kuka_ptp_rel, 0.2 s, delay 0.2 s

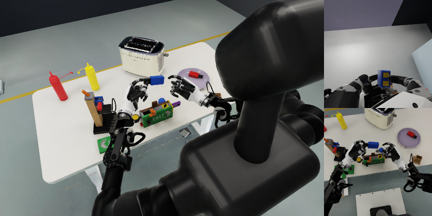R joints 42 -33 19 103 -3 -30 36, 435 -58 261, 29 73 62, 96 -18 -23, 32, tips -21 115 185, -22 168 203, -34 117 152, -55 123 145, -76 129 139. L joints -24 15 -63 -97 33 4 13, 464 38 273, 8 -81 58, 97 -8 -23, 9, tips 21 139 171, 23 186 182, 30 145 130, 52 150 125, 74 154 119. Camera -105 274 811, 58 -31 -75, -47 -88 0

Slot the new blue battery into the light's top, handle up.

R: PTP_REL {A1 0.19, A2 -0.32, A3 -0.34, A4 0.16, A5 0.34, A6 0.02, A7 0.33}
R: GRIP(39.5)
L: PTP_REL {A1 -6.43, A2 4.79, A3 2.53, A4 -3.40, A5 3.94, A6 4.15, A7 10.93}
L: GRIP(0.0)
